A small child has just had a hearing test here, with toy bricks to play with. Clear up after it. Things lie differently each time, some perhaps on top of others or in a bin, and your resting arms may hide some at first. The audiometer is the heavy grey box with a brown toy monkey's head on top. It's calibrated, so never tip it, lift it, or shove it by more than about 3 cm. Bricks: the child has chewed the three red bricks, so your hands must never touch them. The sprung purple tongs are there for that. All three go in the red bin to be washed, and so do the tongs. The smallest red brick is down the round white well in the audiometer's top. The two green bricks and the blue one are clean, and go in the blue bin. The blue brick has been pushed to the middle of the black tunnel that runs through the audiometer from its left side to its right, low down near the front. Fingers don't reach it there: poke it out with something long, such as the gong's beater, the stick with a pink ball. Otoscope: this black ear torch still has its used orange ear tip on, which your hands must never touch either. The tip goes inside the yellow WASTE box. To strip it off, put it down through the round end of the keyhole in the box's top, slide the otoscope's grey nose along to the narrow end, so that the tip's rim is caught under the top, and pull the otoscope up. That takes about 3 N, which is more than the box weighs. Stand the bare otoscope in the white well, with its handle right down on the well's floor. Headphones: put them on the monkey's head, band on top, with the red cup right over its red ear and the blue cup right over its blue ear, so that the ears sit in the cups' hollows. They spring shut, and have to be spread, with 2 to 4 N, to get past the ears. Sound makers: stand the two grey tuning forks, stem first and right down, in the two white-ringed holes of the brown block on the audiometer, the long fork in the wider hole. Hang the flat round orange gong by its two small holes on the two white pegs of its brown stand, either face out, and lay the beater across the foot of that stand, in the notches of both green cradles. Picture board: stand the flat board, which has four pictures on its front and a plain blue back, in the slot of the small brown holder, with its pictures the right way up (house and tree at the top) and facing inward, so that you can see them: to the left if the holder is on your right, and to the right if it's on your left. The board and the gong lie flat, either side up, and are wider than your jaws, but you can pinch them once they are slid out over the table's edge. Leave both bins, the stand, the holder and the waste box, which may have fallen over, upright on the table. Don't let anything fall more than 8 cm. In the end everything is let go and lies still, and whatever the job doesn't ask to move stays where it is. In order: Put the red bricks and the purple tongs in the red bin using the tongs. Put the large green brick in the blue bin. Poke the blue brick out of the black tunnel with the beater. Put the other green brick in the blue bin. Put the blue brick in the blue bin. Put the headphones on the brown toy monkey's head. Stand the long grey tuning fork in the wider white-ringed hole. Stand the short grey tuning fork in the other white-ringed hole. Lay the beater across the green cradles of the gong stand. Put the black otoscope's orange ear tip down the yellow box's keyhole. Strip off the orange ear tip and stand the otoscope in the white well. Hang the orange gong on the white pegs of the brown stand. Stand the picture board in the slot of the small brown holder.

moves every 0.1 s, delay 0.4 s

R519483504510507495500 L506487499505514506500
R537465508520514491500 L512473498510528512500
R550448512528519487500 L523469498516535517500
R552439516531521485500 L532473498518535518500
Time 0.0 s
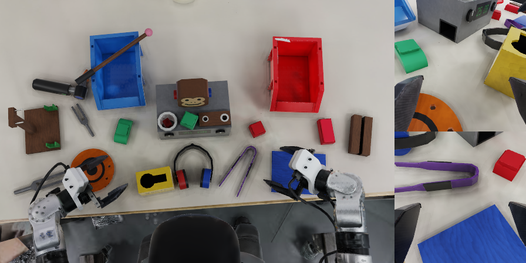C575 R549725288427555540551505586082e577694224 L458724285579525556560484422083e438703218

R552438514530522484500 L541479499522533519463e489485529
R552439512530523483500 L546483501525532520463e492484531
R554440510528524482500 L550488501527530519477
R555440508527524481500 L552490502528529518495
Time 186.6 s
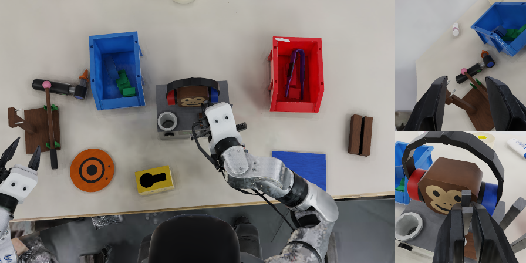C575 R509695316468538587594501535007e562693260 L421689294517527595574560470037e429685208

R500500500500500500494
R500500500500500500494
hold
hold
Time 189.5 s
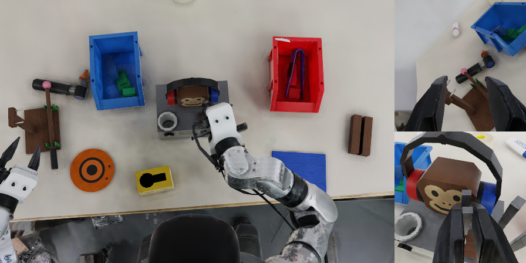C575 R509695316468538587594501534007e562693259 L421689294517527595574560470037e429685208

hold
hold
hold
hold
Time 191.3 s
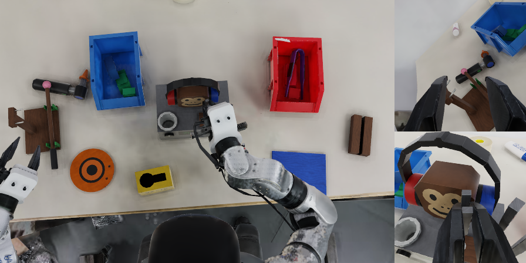C575 R509695317468535588594503533007e562694259 L421689294517527595574560470037e429685208

R499504497
R499504497
R499504497
R499504498
R499504498
R499504498
R499503498
R500503498
R500503498
R500503498
R500502497
R500502497
R500502497
R499502498
R499502498
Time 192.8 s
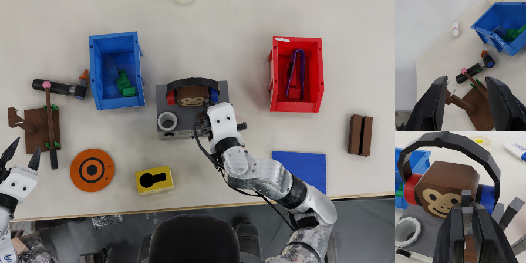C575 R509695317469535588595503532007e562694259 L421689294517527595574560470037e429685208

R499501499
R498501499
R498501499
R498501500
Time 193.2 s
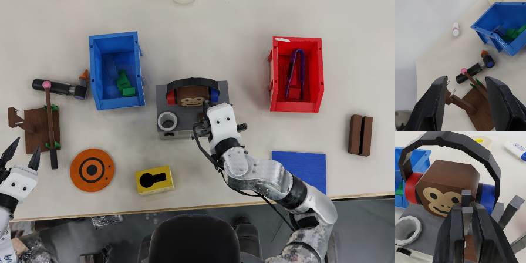C575 R509695316469535588595502533007e562694259 L421689294517527595574560470037e429685208

R498501501
R498501501
R499501501
R498500501
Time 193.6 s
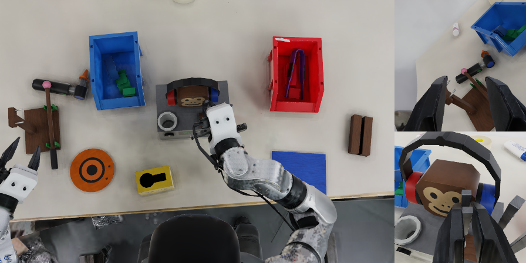C575 R509695316469535588595502532007e562694259 L421689294517527595574560470037e429685208

R499500502
hold
R500499501
hold
R501498501
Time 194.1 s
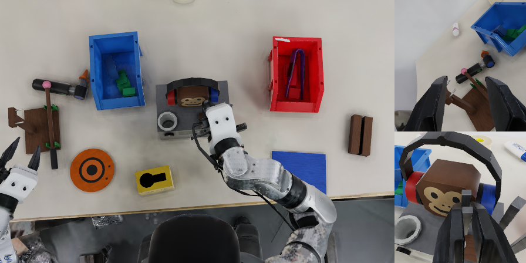C575 R509695316469536588594501533007e561694259 L421689294517527595574560470037e429685208

R502499501
R502499501
R503499501
R503499501
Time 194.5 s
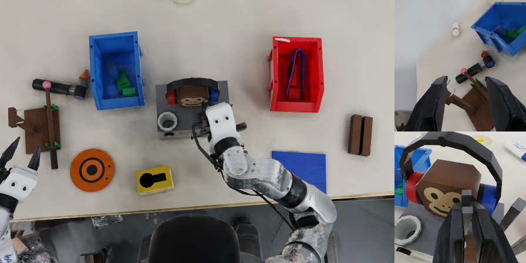C575 R509695316469536588594501533007e561694259 L421689294517527595574560470037e429685208

R503499500
R503499500
R503499500
R503499499
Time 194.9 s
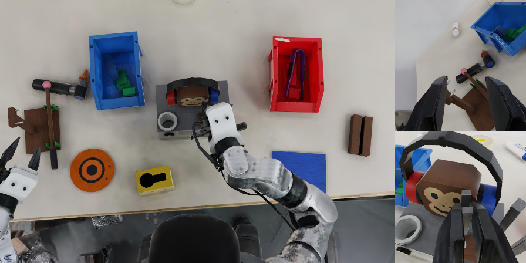C575 R509695316468536588594501534007e562693259 L421689294517527595574560470037e429685208

R502499499
hold
R500499500
R500499499
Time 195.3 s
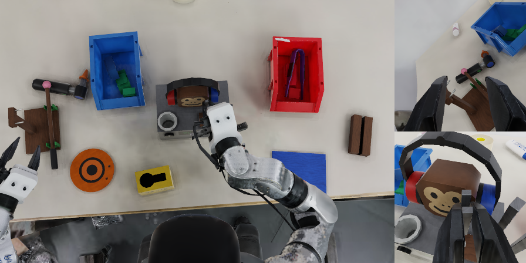C575 R509695316468536587594502534007e562693259 L421689294517527595574560470037e429685208

R499499499
hold
R498499500
R497499500
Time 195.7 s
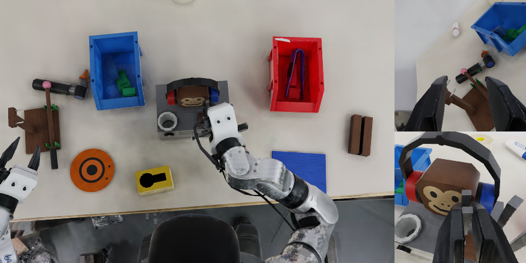C575 R510695316468536588594502534007e562693259 L421689294517527595574560470037e429685208

R497499500
R497499501
R496499501
R496499501
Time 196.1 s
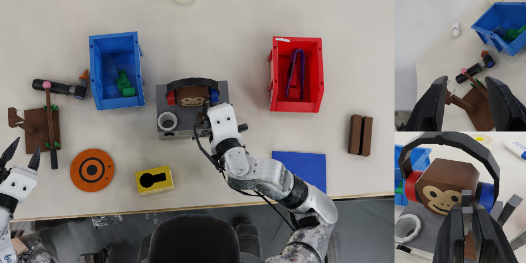C575 R510695316469536588594502533007e562694259 L421689294517527595574560470037e429685208

R496500501
R497499502
R496499502
R496499501
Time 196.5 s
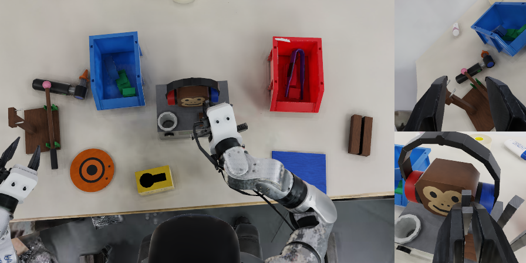C575 R510695316469537588595501533007e561694259 L421689294517527595574560470037e429685208

R497499501
R497499501
R498499501
R498499501
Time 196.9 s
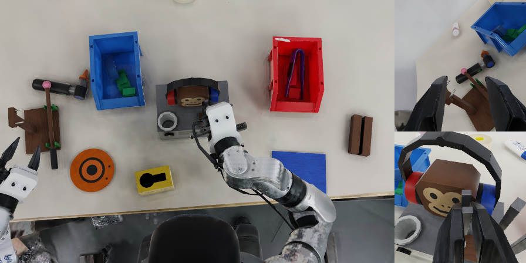C575 R509695316469537588595502532007e561694259 L421689294517527595574560470037e429685208

R499499501
R499499502
R500499501
R501499501
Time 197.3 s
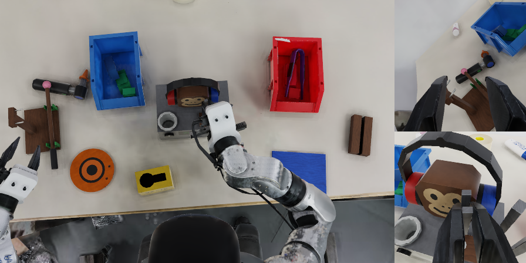C575 R509695317469537588595502533007e561693260 L421689294517527595574560470037e429685208

R502499501
R502499501
R503499501
R504499501
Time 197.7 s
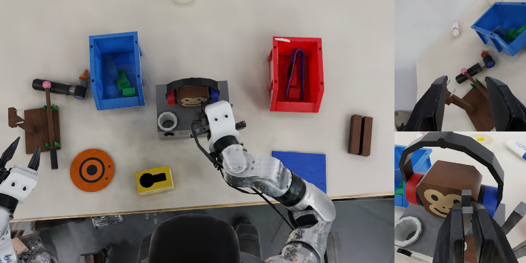C575 R509695317469537587594502533007e561693260 L421689294517527595574560470037e429685208

R504500500
R504500500
R505499500
R505499500
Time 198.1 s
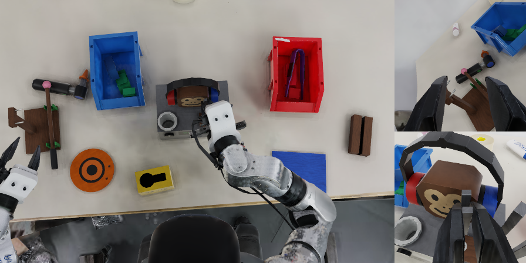C575 R509695317468537587594502534007e561693260 L421689294517527595574560470037e429685208

R505500499
R506499499
R506499499
R505500499
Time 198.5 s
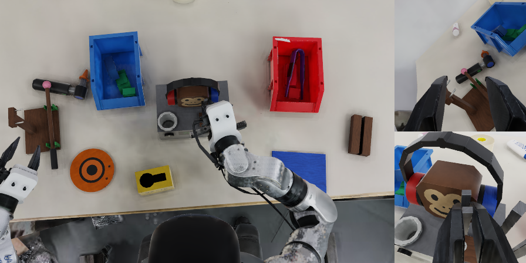C575 R509695317467536587594502534007e562693259 L421689294517527595574560470037e429685208

R505500500
R505500499
R505500499
R504500499
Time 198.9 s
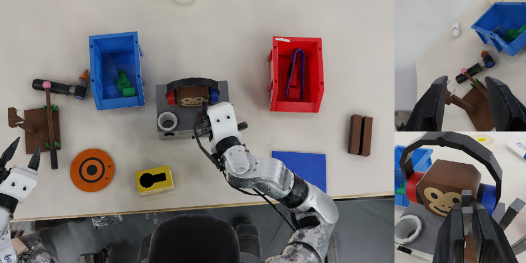C575 R509695316467536587594502534007e562693259 L421689294517527595574560470037e429685208

R504500499
R504500499
R503500499
R503500499
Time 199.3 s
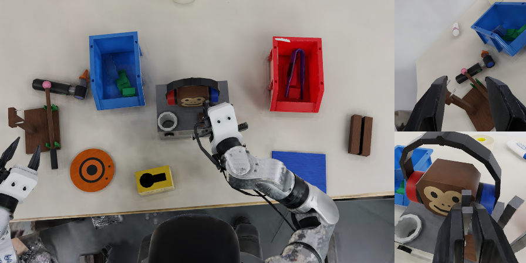C575 R509695316467536587594502534007e562693259 L421689294517527595574560470037e429685208

R502500500
R501501500
R500501500
R499501500
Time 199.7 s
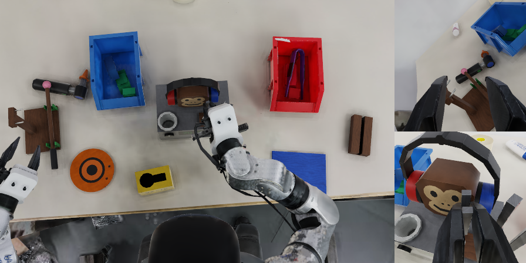C575 R510695316468536587594502534007e562694258 L421689294517527595574560470037e429685208

R498501500
R498501500
R497501500
R496500500
R496500500
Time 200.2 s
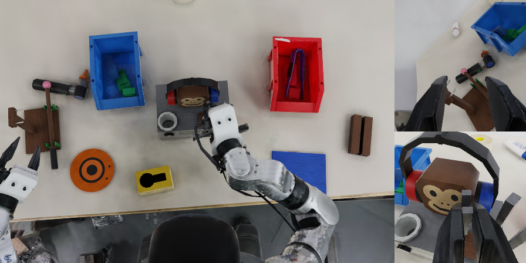C575 R510695315468536588594502533007e562694258 L421689294517527595574560470037e429685208

R496500501
R495500501
R495500502
R495500501
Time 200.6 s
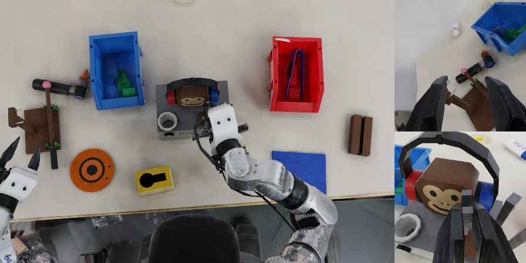C575 R510695315469536588594502533007e562694259 L421689294517527595574560470037e429685208

R495500501
R494500501
R494500501
R495500501
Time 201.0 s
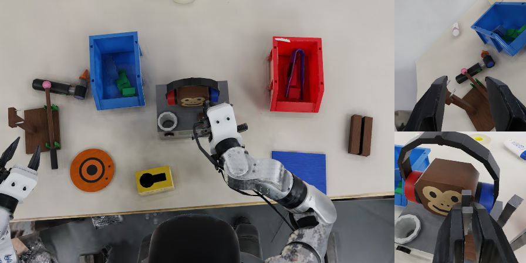C575 R510695316470537588595502532007e561694259 L421689294517527595574560470037e429685208

R495500501
R495500501
R496500501
R496500501
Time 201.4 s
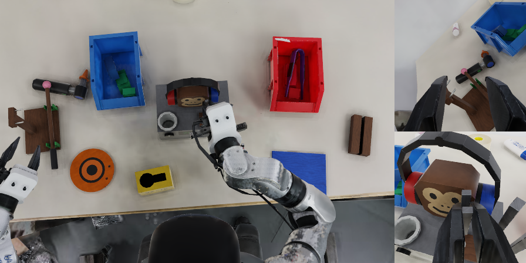C575 R509695316470537588595502532007e561694259 L421689294517527595574560470037e429685208

R497500501
R498500501
hold
R499500500
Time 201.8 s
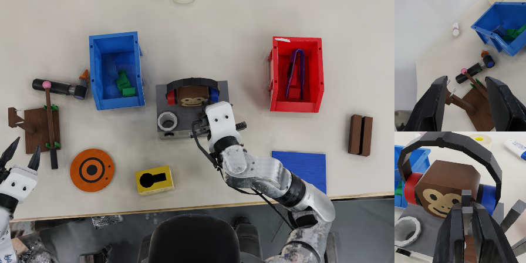C575 R509695317469537588595501532007e561694260 L421689294517527595574560470037e429685208

R500500500
R501499500
R501500500
hold
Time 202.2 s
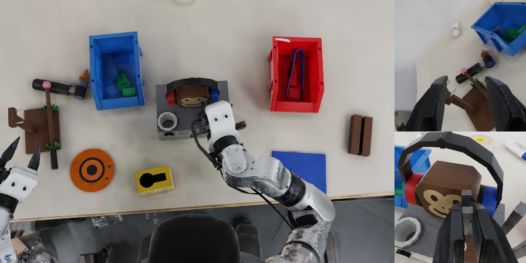C575 R509695317469537588594501533007e561694260 L421689294517527595574560470037e429685208

R503500501
R503500500
R503500500
R504500499
R504499499
